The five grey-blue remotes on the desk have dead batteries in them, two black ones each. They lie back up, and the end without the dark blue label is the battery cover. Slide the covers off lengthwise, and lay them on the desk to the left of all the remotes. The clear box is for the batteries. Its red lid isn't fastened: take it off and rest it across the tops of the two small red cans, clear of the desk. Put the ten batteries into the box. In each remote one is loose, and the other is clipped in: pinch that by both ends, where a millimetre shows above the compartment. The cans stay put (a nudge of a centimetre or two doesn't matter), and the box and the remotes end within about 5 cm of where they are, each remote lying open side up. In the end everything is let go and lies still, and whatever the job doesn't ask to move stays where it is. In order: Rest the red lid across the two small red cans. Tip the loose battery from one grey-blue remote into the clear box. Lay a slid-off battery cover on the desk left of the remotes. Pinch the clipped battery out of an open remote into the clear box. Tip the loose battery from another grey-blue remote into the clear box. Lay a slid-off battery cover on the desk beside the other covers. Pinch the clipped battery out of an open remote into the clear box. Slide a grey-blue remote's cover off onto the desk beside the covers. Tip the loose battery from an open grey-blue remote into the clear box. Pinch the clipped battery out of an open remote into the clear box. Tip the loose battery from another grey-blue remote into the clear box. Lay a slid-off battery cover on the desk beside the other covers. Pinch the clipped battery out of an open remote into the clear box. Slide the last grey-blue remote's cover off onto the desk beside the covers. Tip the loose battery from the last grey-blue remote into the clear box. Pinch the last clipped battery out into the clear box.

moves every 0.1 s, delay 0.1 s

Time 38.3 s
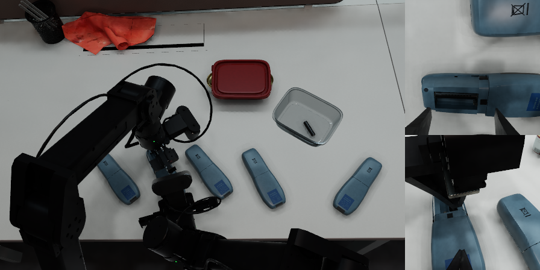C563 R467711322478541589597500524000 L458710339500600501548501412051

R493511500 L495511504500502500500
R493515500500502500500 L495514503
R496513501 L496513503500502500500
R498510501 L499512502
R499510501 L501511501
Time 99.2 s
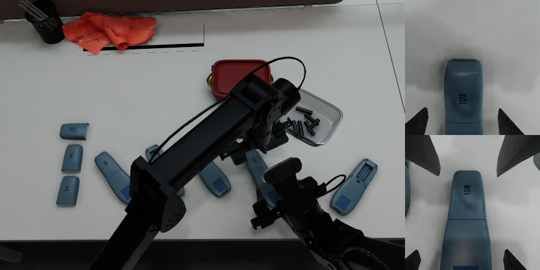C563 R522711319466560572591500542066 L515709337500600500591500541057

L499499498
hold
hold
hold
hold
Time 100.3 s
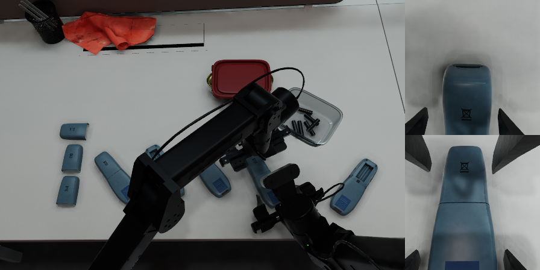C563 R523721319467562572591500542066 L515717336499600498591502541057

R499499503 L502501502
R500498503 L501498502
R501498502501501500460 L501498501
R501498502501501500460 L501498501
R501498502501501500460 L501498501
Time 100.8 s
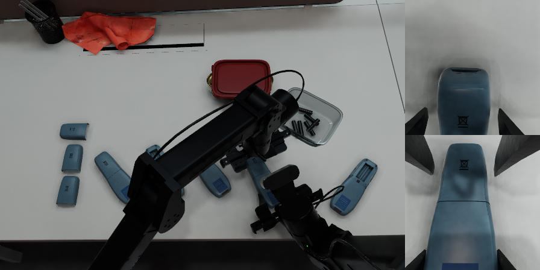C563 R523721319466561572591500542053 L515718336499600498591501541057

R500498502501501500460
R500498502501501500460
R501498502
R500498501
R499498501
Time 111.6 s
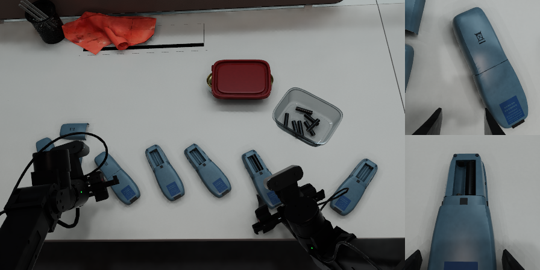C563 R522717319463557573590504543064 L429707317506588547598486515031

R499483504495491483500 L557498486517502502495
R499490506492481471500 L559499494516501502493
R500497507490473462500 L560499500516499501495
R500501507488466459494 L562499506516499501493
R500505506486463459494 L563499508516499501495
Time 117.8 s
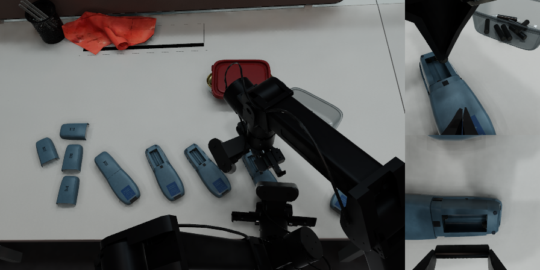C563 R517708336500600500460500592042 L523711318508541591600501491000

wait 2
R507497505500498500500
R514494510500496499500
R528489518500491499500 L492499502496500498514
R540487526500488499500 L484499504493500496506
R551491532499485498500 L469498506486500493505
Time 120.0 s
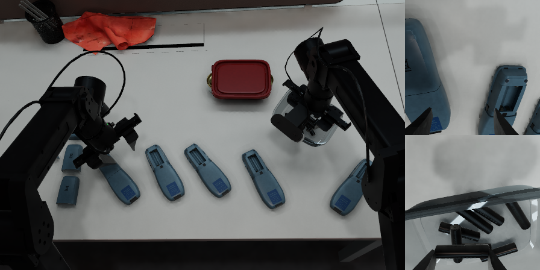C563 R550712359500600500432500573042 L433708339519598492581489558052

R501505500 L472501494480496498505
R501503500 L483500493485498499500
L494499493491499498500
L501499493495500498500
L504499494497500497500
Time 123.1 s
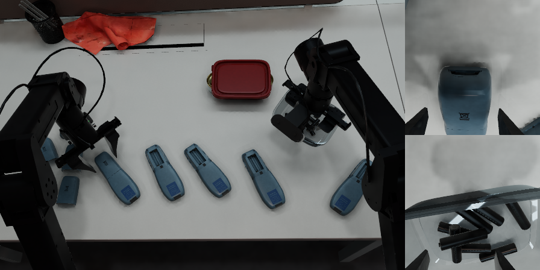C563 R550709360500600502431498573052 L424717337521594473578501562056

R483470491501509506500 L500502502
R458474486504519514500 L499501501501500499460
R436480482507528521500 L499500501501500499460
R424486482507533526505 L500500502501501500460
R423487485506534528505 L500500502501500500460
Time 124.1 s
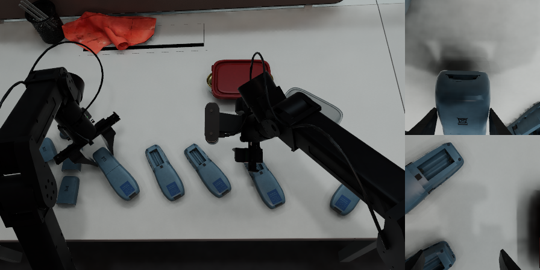C563 R497697343454583530518475595059 L427710339522594475577500564041

R424489486494528537505 L555479513499482499490
R436494490494523533505 L558490514499481499490
R448499494495519529500 L552499513498481499490
R470509499496511517500 L536505511498485499490
R488514504498506508500 L524504509500488499490
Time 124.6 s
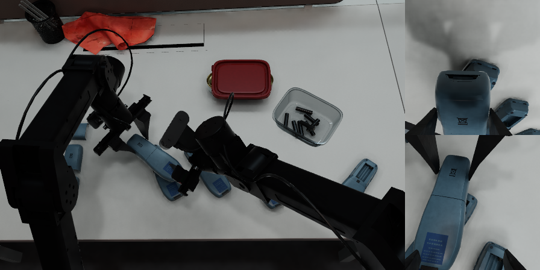C563 R470699335434562542552499585066 L451707345527594479560500580041

R496508505500503504500 L511500505500493500490
R497503504 L505499503500496500490
R497499503 L502498501
R497499503
R497499502
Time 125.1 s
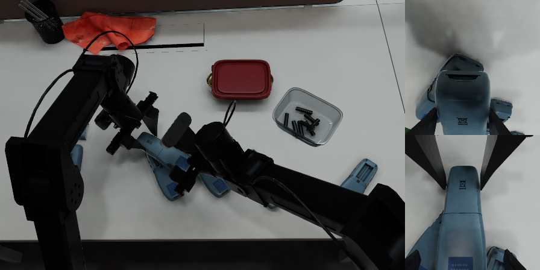C563 R471701336434561544555500583066 L454708346528594481555500583041

R497499502
R497499501
R498499501
hold
hold
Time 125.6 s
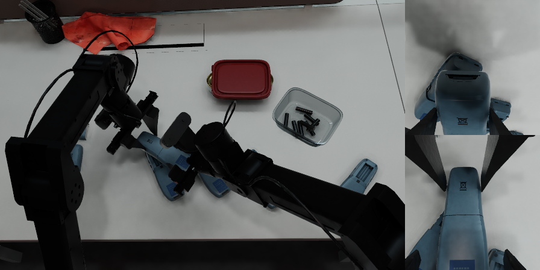C563 R470701337433560544555500583066 L454707347529594482555500584041

hold
R498506500
R497513501
R497519500501499500500
R499521500
R499517500
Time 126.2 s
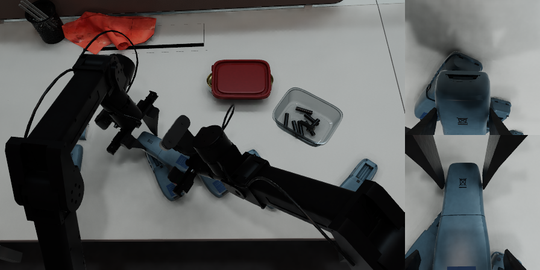C563 R469707337433560544555500583066 L454707347529594481555500584041

R500513500
R500508500
R500506499
R501504499
R501503499
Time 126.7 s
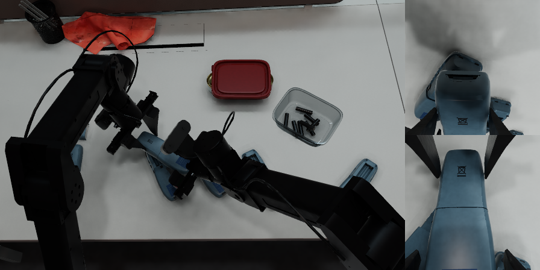C563 R469710338433559545555500583066 L454707347529594481555500584041

R501503499500500500460
R501502499500500500460
R501502499500500499460
R501502499499500499460
R501502499499500499460
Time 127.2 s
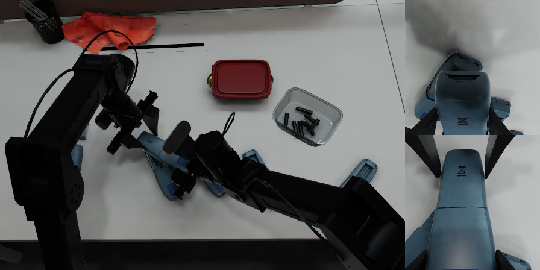C563 R469710338432559545555500583052 L454707347529594482555500584041

R501502499
R501502499
R501502499 L496500502
R501502499 L493500504
R501502499 L491500505
R501502499 L488501507
R502503499 L485501509
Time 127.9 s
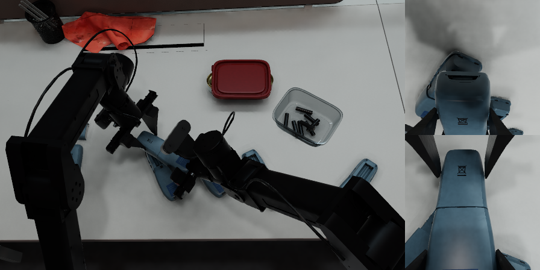C563 R468710338432558545555500583052 L454707347531593479555500583041

R502503499 L483501510
R502503498 L484502509502500503490
R501502499 L488503507503500503490
R496492504503500503490 L496504502
R495489505504500504490 L499503500
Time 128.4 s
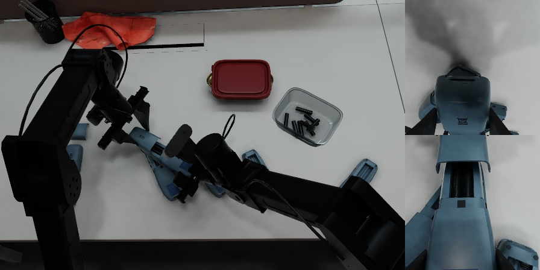C563 R470713336434562543555501583052 L449707349530593481554500584041

R496491504503500503490 L498502501
R498494502 L498502501
R499496501 L498502501
R499497501 L499502500
R499497501
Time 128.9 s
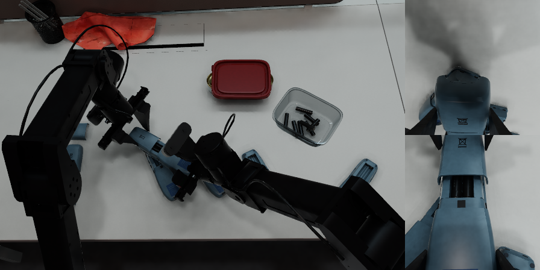C563 R469712337433560544555500583052 L449707350529594481555499584041

R499497501
hold
hold
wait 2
L497494502
L495488503
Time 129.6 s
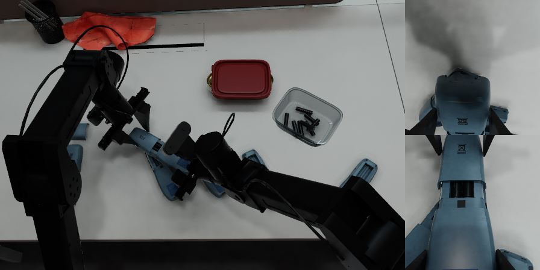C563 R469711337433559544555500583052 L449707350529594482555499584041

L488481506499497501490
L482478508498493502490
L465492518499477503490
L452507526499463504490
L442516534499455504490
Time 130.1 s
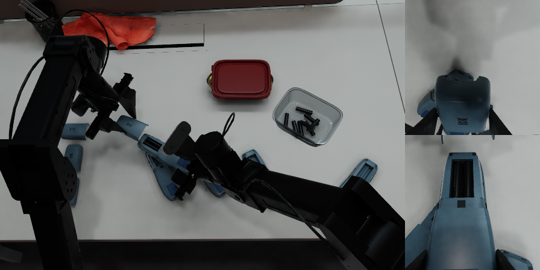C563 R469711337433559544555500583052 L437701357530595490533500594041

L442517537500453503490
R509497501500502497490 L444515537501452500490
R518494503500503494490 L444515538502452498490
R535488507500507488490 L447514537502454496490
R548485508500509483490 L451513535503457494490
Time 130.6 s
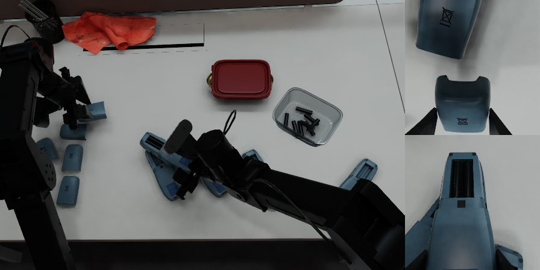C563 R473707337437563546557496582052 L409709374527596512461499592041

R561483510500512479490 L466514525502468494490
R565483510500513477490 L479516517502479495490
R566483509500513476490 L492515509501489497490
R567484509499513475490 L499514506501495498490
R566486508499513475490 L501511503
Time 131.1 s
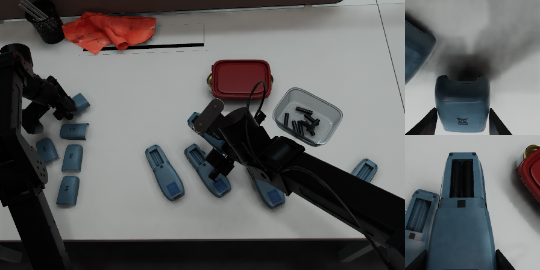C563 R503695344472577557567473569052 L398716381525594522434500576041

R566488507498513476490 L501508503
R566489507498513476490 L500504502
R565489508498512476490 L500502502
R565489508498512475490 L500501501500499499515
R565489509498513475490 L500501501500499499515
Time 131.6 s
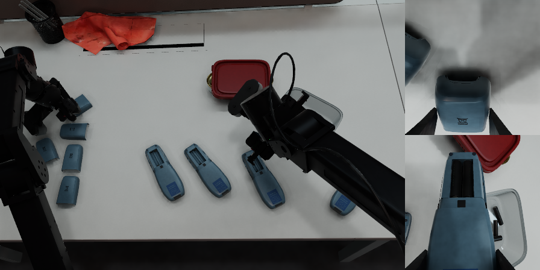C563 R531687348511581558565450557052 L399718382526594522434500575042

R556501508498511478490 L500501501500499499512
R547514506497509480490
R530523504498498477490
R515526502499488474490
R505522505499482469490
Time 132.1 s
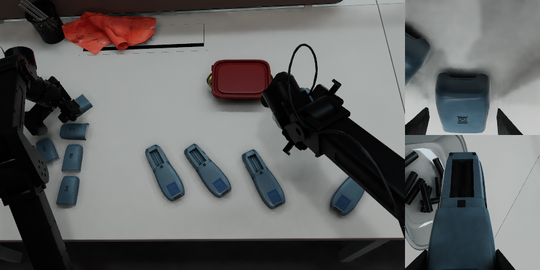C563 R550691351539572557548431555052 L399719382526594523434500575055

R502516507499480466490
R504509507501478464490
R505505507502477464490
R504497507505475465490
R502490507508474465490
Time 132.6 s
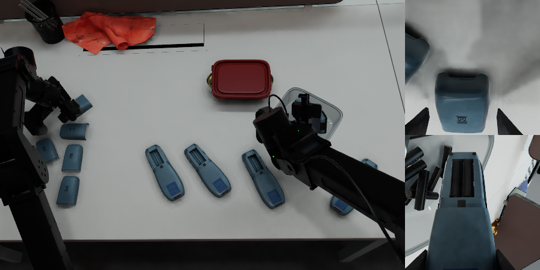C563 R550697354544550575485422561052 L399719382526594523434501575055

R499488506509477466490
R497489506509479466490
R498492503507486473490
R498496502505490480490
R499500501502495489490
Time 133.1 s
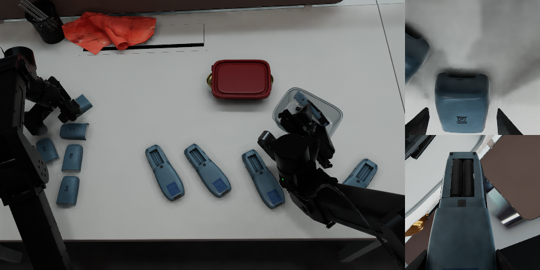C563 R549692356534523591436434540052 L399719382526594523434501575055

R500502500500498495490
R501505499
R501506499
R501506499
R502506499
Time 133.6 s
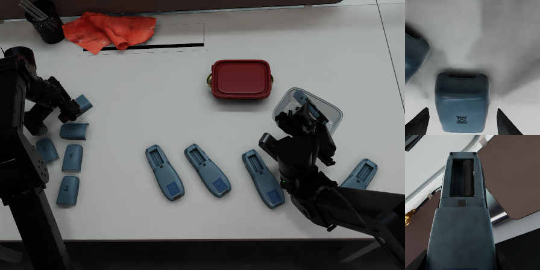C563 R549691356533521592433436538052 L399719382526594523434501575055

R502505499
R500503500
hold
hold
hold
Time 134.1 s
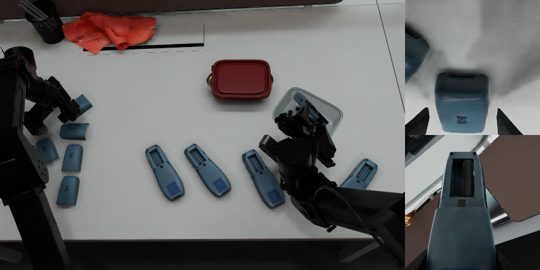C563 R549693356533521592433437539052 L399719382526594523434501575055

hold
R500500500499503506490
R501500499498506512490
R503502497495514523490
R504502495494520531490
R504505492493527537490
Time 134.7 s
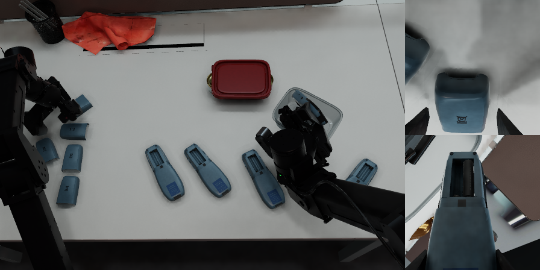C563 R548693357538534586457424549052 L399719382526594523434501575055

R506508489492532539490
R507505487493534541490
R506503485494534542490
R505492485496532540490
R504482485497530537490
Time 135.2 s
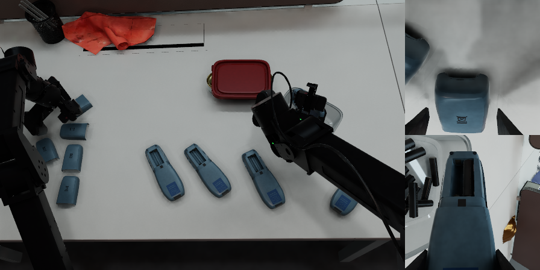C563 R548691354541567562536426557052 L399719382526594523434501575055

R481489482499518527490
R459498479502507519490
R440509477504500516490
R435513478505499517490
R436516481506501517490
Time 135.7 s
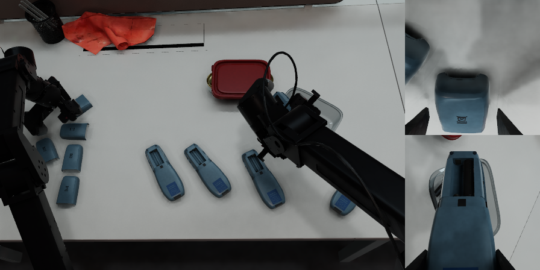C563 R529690346523576560567443547052 L399719382526594523434501575055

R435517481506501518490
R435517481505501518490
R435515482505500518490
R435515482504500518490
R434512483504500519490
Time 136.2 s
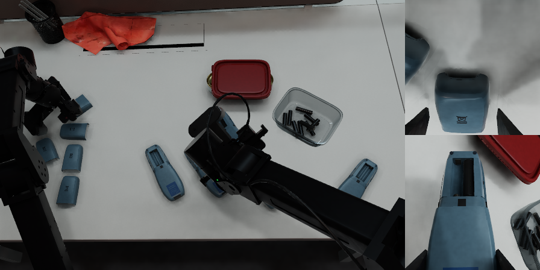C563 R497699337501575567580459545052 L399719382526594523434501575055

R433512483504500519490
R434512483503500519490
R434512482503500519490
R434511482502500519490
R433511482502499520490
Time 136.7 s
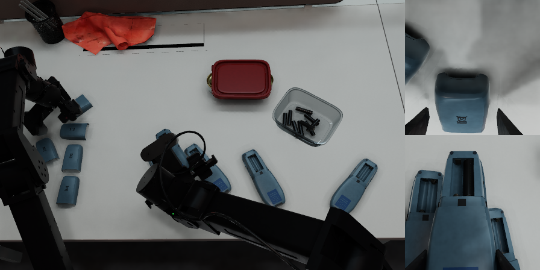C563 R465707329479568570587481545052 L399719382526594523434501575055

R434511482501499520490
R439510484501499518490
R444509485501498516490
R463511490500499511490
R479514494500500507490
